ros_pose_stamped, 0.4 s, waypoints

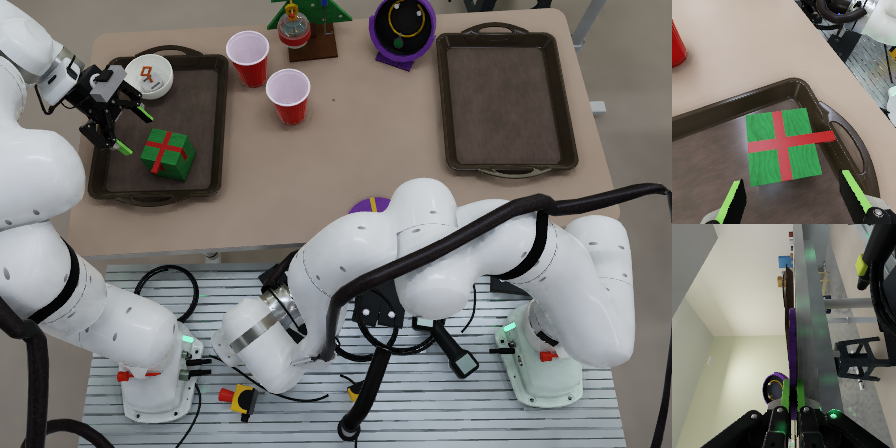R 170 -19 4, 61 -80 0, 0 0 -100, 8. L 409 416 106, -31 -53 -79, -93 36 13, 88. Camera -223 25 1105, 38 -1 -93, -6 -100 -1
right_pose: {position: {x: 0.1697, y: -0.0189, z: 0.0040}, orientation: {x: -0.227, y: 0.668, z: -0.671, w: 0.226}}
right_gripper: {position: 0.0075}
left_pose: {position: {x: 0.4089, y: 0.4162, z: 0.1056}, orientation: {x: 0.552, y: -0.767, z: 0.130, w: 0.299}}
left_gripper: {position: 0.0878}

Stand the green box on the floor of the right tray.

right_pose: {position: {x: 0.1696, y: -0.0188, z: 0.0035}, orientation: {x: -0.225, y: 0.668, z: -0.671, w: 0.230}}
right_gripper: {position: 0.0003}
left_pose: {position: {x: 0.4147, y: 0.4338, z: 0.1011}, orientation: {x: 0.554, y: -0.760, z: 0.176, w: 0.292}}
left_gripper: {position: 0.0874}
